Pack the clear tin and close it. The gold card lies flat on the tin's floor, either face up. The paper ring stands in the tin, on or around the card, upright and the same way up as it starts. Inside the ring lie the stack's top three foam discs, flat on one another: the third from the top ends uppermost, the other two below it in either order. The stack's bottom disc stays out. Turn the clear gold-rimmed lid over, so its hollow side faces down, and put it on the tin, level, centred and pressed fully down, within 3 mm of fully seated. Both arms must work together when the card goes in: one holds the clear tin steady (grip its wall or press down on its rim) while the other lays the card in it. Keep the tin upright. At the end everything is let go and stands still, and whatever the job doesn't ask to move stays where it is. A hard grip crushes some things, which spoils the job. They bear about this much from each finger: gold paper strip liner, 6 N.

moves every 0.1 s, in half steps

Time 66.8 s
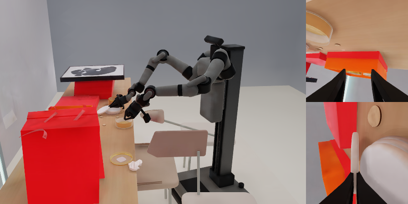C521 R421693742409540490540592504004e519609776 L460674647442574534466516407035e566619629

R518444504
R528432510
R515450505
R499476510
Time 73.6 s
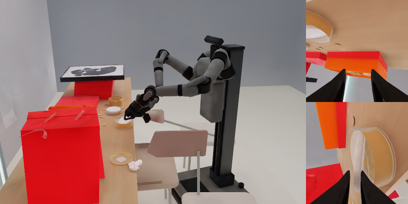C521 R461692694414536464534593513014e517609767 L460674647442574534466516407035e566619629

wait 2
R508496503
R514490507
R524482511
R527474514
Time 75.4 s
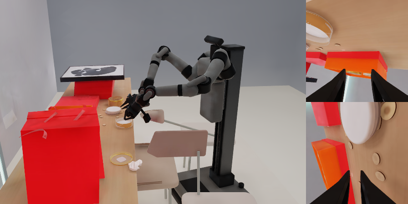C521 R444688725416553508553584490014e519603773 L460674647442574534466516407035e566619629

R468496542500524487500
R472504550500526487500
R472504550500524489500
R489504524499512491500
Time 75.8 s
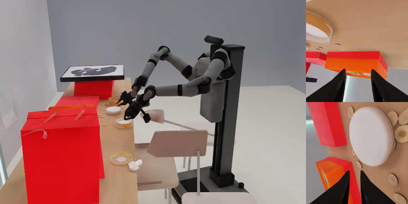C521 R437686734421557521554582482014e519603771 L460674647442574534466516407035e566619629

R495510520500510489500
R495510521500512489500
R489506526501514492500
R494506517501510492500
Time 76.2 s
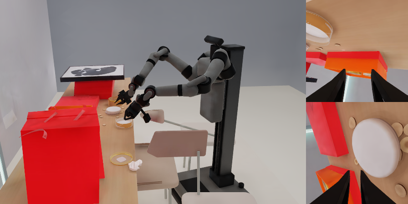C521 R434686738425560526556580478014e518604769 L460674647442574534466516407035e566619629

R498510512498508493500
R500510513498508493500
R499510515500508494500
R500508513500508494500
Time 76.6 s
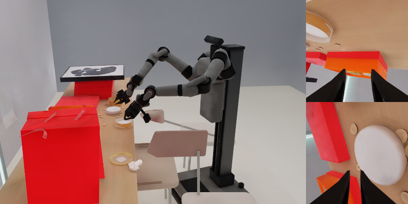C521 R432686741427562530556579475014e518604768 L460674647442574534466516407035e566619629

R500508511498508493500
R504508508498506493500
R508508503500502494500
R509510499
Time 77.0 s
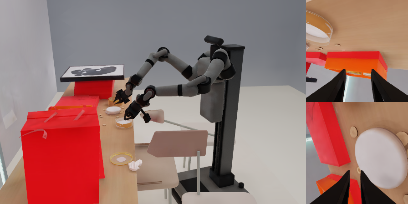C521 R431687742429563531557578474014e517605767 L460674647442574534466516407035e566619629

R506508500
R506506500
R506506500
R504504501
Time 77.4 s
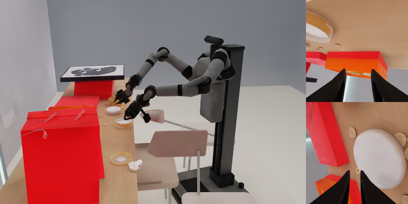C521 R432687742429564531558577474014e517605767 L460674647442574534466516407035e566619629

R504504499
hold
hold
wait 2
R481504500499484502500
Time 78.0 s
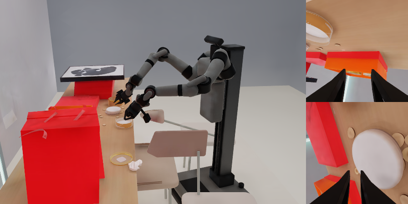C521 R431688742429564530559577475014e517605767 L460674647442574534466516407035e566619629

R463508498501468504500
R454508499501462504500
R455506497499462504500
R455504497501462504500
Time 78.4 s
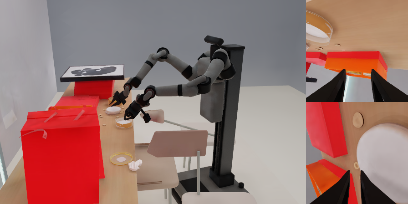C521 R423691741423563510562578491014e517606769 L460674647442574534466516407035e566619629

R454504499500464506500
R454506499500462506500e498532516
R456508497501462504500e498538512
R467522503500480500500
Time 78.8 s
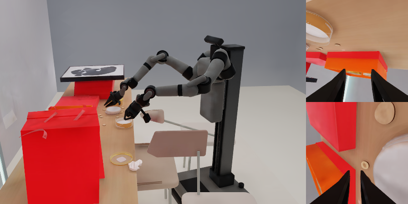C521 R414692741421560491560580505014e517611770 L460674647442574534466516407035e566619629

R478530503
R496530488
R503522491
R510510497
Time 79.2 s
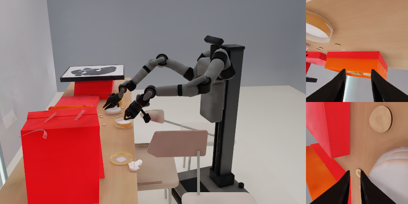C521 R413697741421561490561579507014e516616769 L460674647442574534466516407035e566619629

R513500498
R513496498
R508486503
R506484500
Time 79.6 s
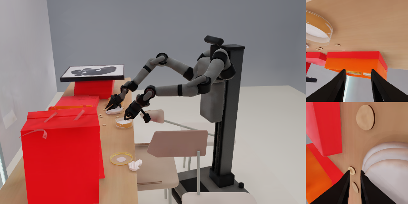C521 R416699742422562490562578507014e517615770 L460674647442574534466516407035e566619629

R508486501
R504488499
R501488498
R492478497
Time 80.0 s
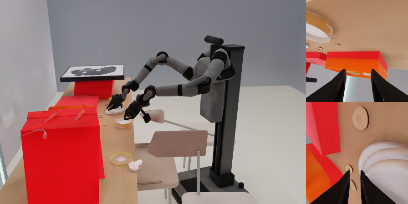C521 R418699742422562490562578507014e517613772 L460674647442574534466516407035e566619629

R489470496
R494456498499498508500
R503448499500498513500
R531460502499498515517
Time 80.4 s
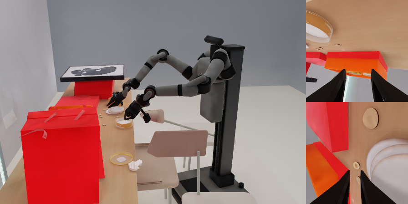C521 R420693743420559491558581507018e518609775 L460674647442574534466516407035e566619629

R554474504497498514517
R556486505496498511509
R553484506498500512500e518466532
R558482510499500515500e520464528
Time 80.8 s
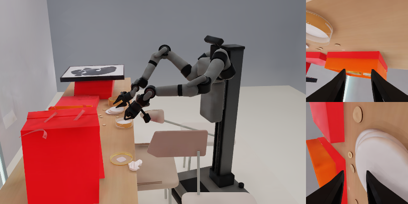C521 R433692743416553489553585507030e522603783 L460674647442574534466516407035e566619629

R554480504498500512500
R553484506496500511500
R556486509496500511500
R553488506497500509500e516480521
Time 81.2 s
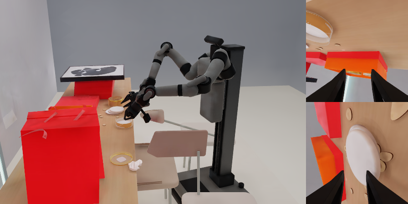C521 R446692746413549489548587506030e526599789 L460674647442574534466516407035e566619629

R526486499497498509500e508480503
R510494495497498514500
R510508495498498516500
R518522498498498512500
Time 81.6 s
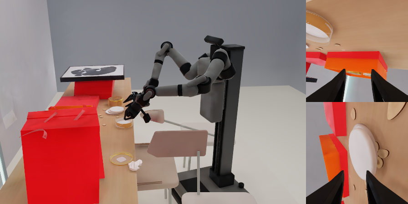C521 R449692746409541489541591505030e526599790 L460674647442574534466516407035e566619629

R518524496497498509500
R506506496497498508500e493502489
R499504496e491496482
R496504494501498504500
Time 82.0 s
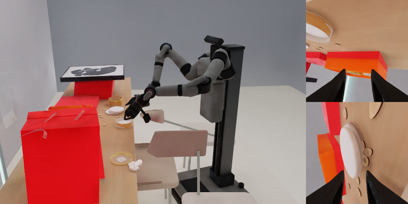C521 R452696746409539488538592505030e525601789 L460674647442574534466516407035e566619629

R496506494498500506500
R497512497
R497510490499498504500
R494500492498498506500e492500487
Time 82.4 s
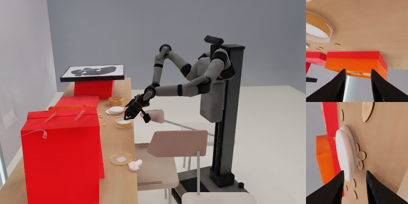C521 R452699747408538488537593505030e524603788 L460674647442574534466516407035e566619629

R495494490e496496488
R496492492
R496494499
R494494498
R497494497
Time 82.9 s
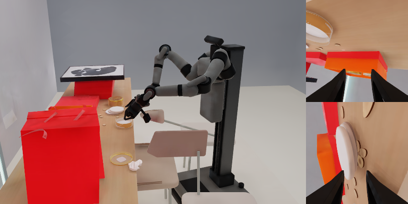C521 R451699746408537488536593504030e524603787 L460674647442574534466516407035e566619629

R497494497
R499496497
hold
R491476497501500492485
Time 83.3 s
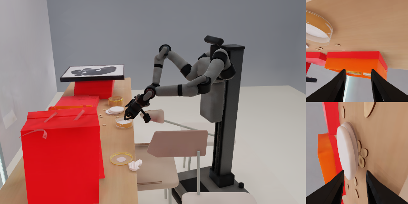C521 R451698746408537488537593504027e524602787 L460674647442574534466516407035e566619629

R481456493502500484485
R461450491503500480493
R450466491504500476500
R439484493506500472500
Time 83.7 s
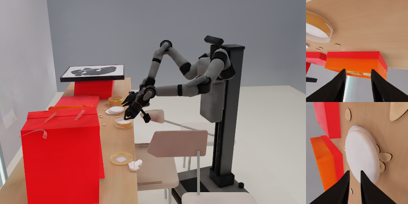C521 R443692745415552490552585506015e524595784 L460674647442574534466516407035e566619629

R433492485504498472500e486514478
R455494489502498484500e491522495
R463512496503498486500
R455526495504500482500
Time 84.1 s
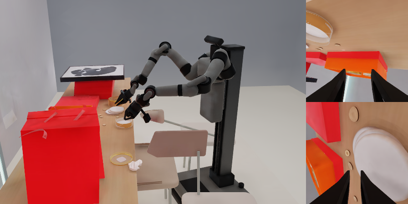C521 R431691744423563490562578507015e522598779 L460674647442574534466516407035e566619629

R448510492504500489500
R450506480500498487500e483542471
R444514485502498484500e479558463
R450522493503498484500
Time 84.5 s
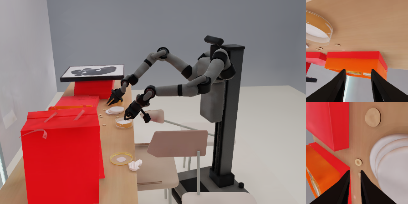C521 R418690743428568491568573507015e518606772 L460674647442574534466516407035e566619629

R475534491503498491500
R491540490
R506542496
R511532500
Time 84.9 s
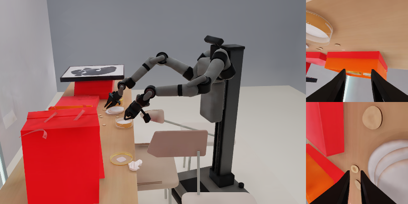C521 R416696742429570491570571509015e516613768 L460674647442574534466516407035e566619629

R516514502
R523504502
R520500505
R509494505
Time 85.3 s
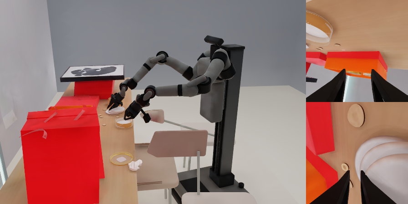C521 R420698742431571491571570508015e517611769 L460674647442574534466516407035e566619629

R506492502
R508494501
R506496500
R504494501
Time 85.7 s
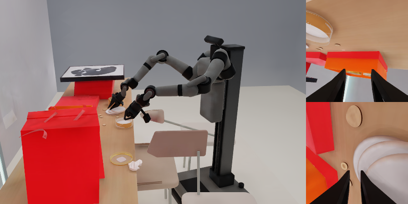C521 R421698742431571491571570508015e517610771 L460674647442574534466516407035e566619629

R498486499
R492478497
R498462499501500504500
R509456499500498506500
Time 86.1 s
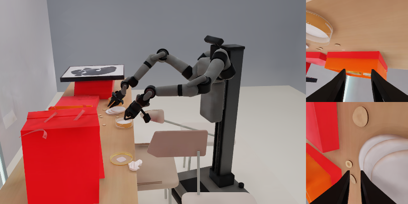C521 R421693742429570491570571508015e518607772 L460674647442574534466516407035e566619629

R535466504499498515517
R557482507497500520517
R561494507497500516509
R558494510498500516500
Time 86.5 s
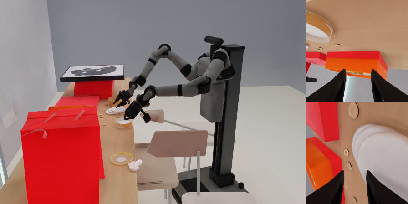C521 R433691742422562489561579507031e522601782 L460674647442574534466516407035e566619629

R559488512499500521500
R555492513498500518500
R559498512497500516500
R560494510498500516500e517484525
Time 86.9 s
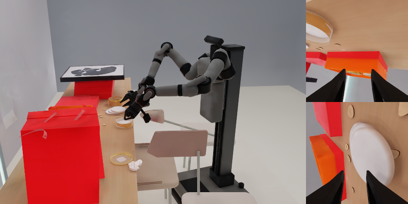C521 R445690744414550488550586506031e526599790 L460674647442574534466516407035e566619629

R555494507498500516500e514482515
R528492504499500510500
R518508504499500510500
R514520507500502513500
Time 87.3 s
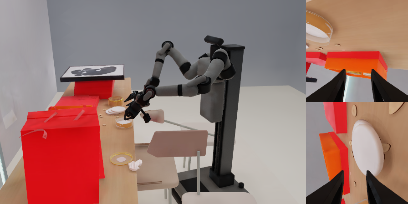C521 R451689745410541488541591505031e528598792 L460674647442574534466516407035e566619629

R521530505499500508500e491518495
R523532502498500506500e491510490
R510514501
R504516499
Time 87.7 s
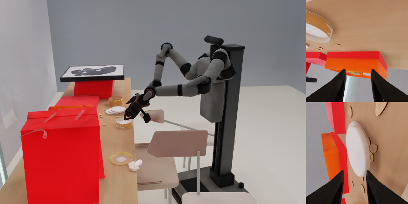C521 R454694746408537488537593504031e527601791 L460674647442574534466516407035e566619629

R501516498
R502520501499500502500
R499516496e488502479
R499518496e487500476
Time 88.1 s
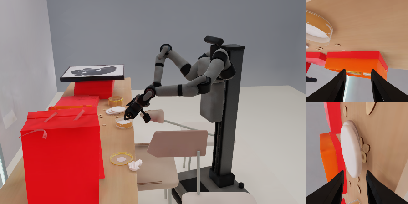C521 R454697745408536487536593503031e525603790 L460674647442574534466516407035e566619629

R501510498
R501506504
R503506503
R503506503
R503504503
R503504503
R501504503
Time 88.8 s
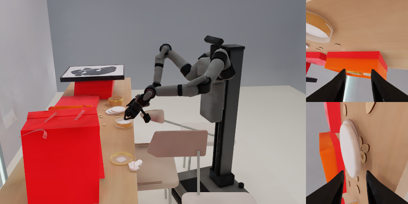C521 R453697745408536487536593504031e524602788 L460674647442574534466516407035e566619629

hold
hold
hold
hold
R483508500
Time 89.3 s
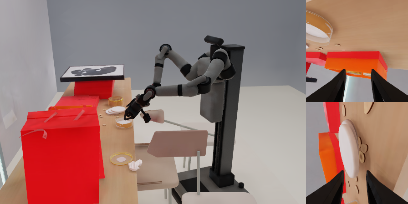C521 R453698746408536488536593504031e524603788 L460674647442574534466516407035e566619629

R466514499
R466514494
R473506486
R482502490
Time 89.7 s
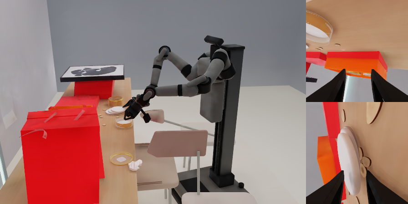C521 R447700746407536489536593504031e523605786 L460674647442574534466516407035e566619629

R489500490
R495500490500498500493
R496498492500498500493
R500494494500498500487
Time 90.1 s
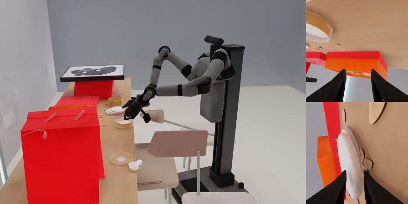C521 R445700746407536488536593504022e522606785 L460674647442574534466516407035e566619629

R498490493500498500491
R498482495500498500490
R498472495500498500494
R498468495500498500494
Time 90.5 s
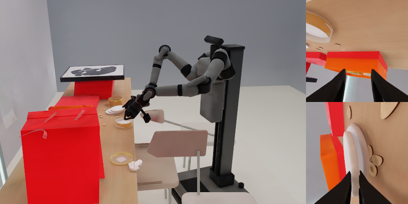C521 R445696745407535487535594504008e523603786 L460674647442574534466516407035e566619629

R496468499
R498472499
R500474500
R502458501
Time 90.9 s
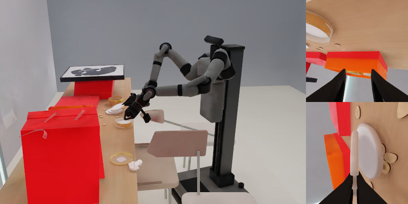C521 R445691745407536487535593504004e524599786 L460674647442574534466516407035e566619629

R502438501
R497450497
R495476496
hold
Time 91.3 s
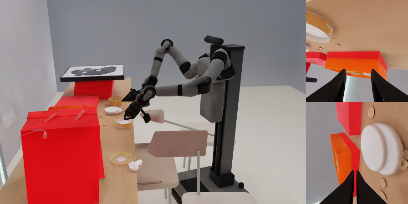C521 R444683745407534487534594503003e527594788 L460674647442574534466516407035e566619629

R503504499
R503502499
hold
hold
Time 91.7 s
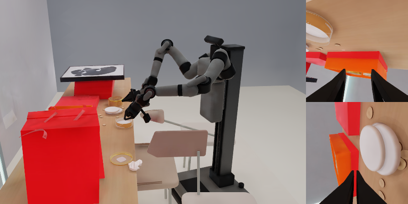C521 R445684745407535488535594504003e527594788 L460674647442574534466516407035e566619629

hold
hold
hold
R491528495500498500518
R482556491500496500518
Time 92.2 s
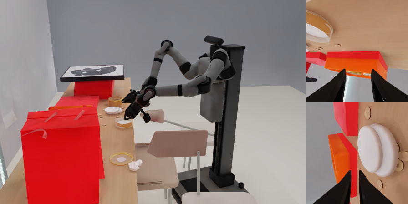C521 R443687745407536487535593504015e526596787 L460674647442574534466516407035e566619629

R489550494501496498510
R492540493
R481534489
R478526490
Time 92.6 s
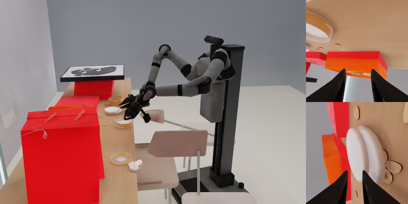C521 R440695745408536487536593505020e523603785 L460674647442574534466516407035e566619629

R484518492
R478502490
R475496491
R478500490
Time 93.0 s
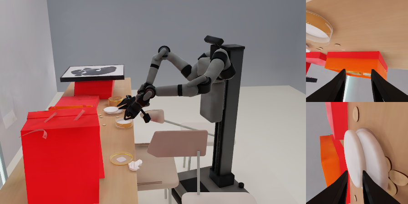C521 R436696744408536487536593505020e521605783 L460674647442574534466516407035e566619629

R482502490
R490502492
R490500492
R486502491
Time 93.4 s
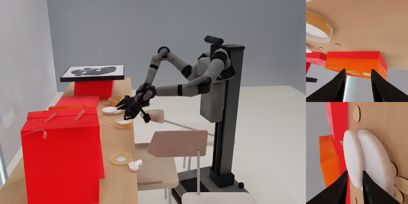C521 R434696744408536486536593505020e521606781 L460674647442574534466516407035e566619629

R484500490
R488500492
R490500492
R496500492
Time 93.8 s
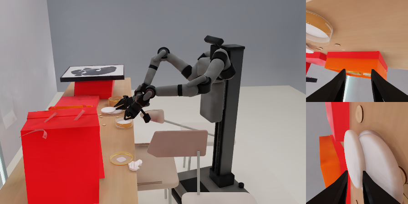C521 R431696743408536486536593506020e520607780 L460674647442574534466516407035e566619629

R502498494
R502498494
R499498496
hold
hold
R499496497
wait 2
R495500496
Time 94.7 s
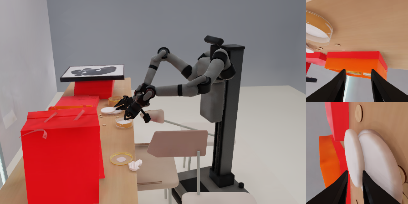C521 R431696743408536486536593505020e520607780 L460674647442574534466516407035e566619629

R492500493
R490498492
R491502495
R501504498
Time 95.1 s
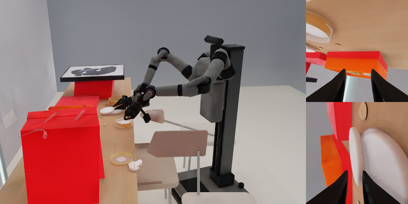C521 R429695742408535486535594505020e520607779 L460674647442574534466516407035e566619629

R508502496
R509500499
R511500500
R504494501
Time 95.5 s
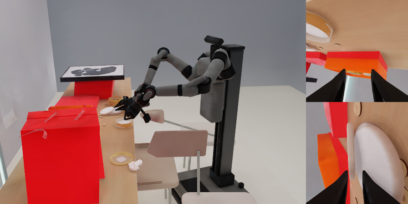C521 R432697741408537485537593505020e520607779 L460674647442574534466516407035e566619629

R497492503
R497494503
R497496503
R497496503
R497496503
R499496504
hold
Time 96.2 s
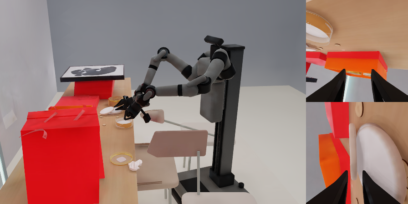C521 R431696741408536486536593505020e520607779 L460674647442574534466516407035e566619629

hold
hold
hold
R492502504500500506500
R483502505498500512500
